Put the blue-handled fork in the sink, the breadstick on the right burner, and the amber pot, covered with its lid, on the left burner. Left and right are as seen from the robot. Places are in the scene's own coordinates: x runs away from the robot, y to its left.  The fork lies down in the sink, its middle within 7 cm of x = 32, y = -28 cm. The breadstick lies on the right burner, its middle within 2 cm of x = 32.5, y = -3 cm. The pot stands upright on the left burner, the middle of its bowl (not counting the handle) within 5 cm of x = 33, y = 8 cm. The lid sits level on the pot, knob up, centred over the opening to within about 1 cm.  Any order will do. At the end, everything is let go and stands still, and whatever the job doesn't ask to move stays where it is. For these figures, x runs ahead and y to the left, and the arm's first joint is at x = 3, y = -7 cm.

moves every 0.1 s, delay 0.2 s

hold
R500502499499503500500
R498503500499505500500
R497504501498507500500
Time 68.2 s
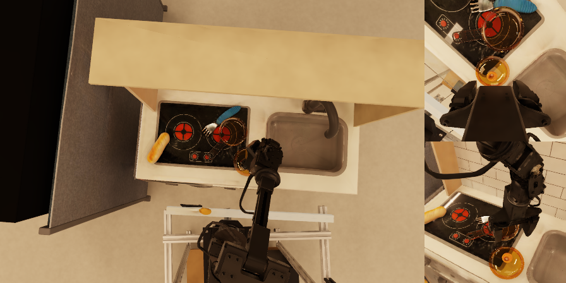C585 R525703258490599502424494435056

R496504501497509500500
R494506502497511499500
R493507503497512499500
R492507503497513499500
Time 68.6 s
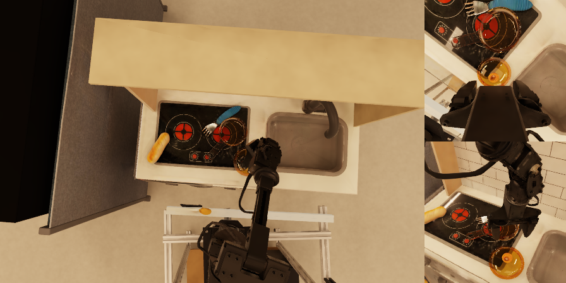C585 R524704258490599501417492445056

R491507504497514499500
R490508504497515499500
R490509504498516498500
R490509504497516498500
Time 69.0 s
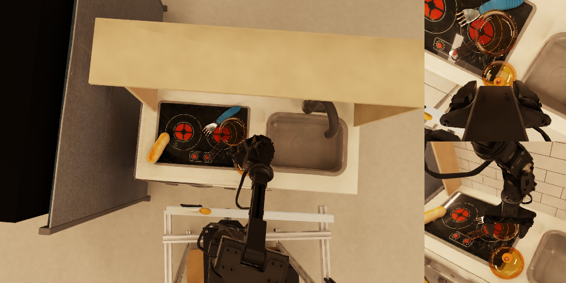C585 R521706260491600500406491467056

R488509504497517498500
R488510504497518498500
R487510504498517499500
R487510503498517498500
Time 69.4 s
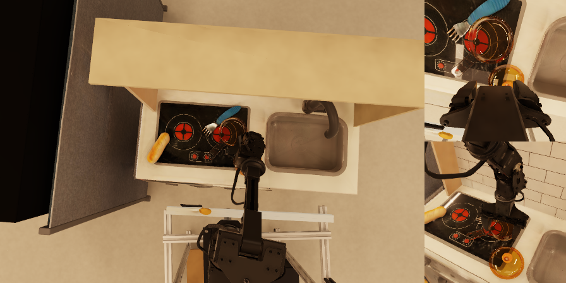C585 R517709262493600499400493494056

R487510502498518498500
R487510503498517498500
R487509503499517498500
R487509502499517498500
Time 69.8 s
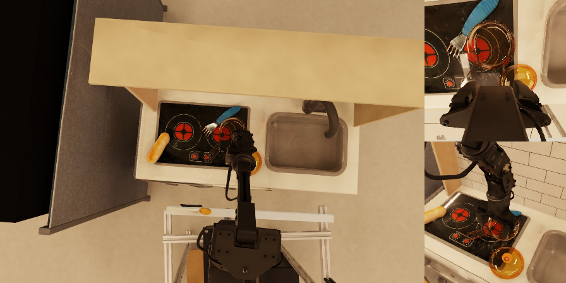C585 R513712264495600498403496522056

R487509501499516499500
R488509501499515499500
R489509501499514499500
R489508501499512499500
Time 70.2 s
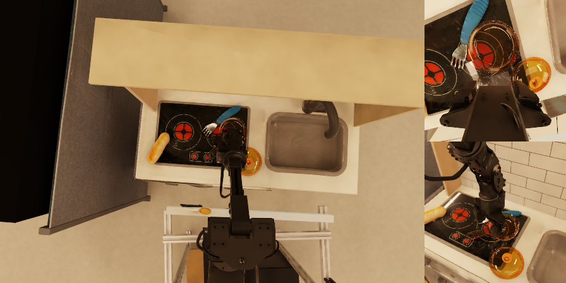C585 R509714265497600499411498546056

R490508500499511499500
R491507500499510499500
R493506500499508499500
R494505500500507499500
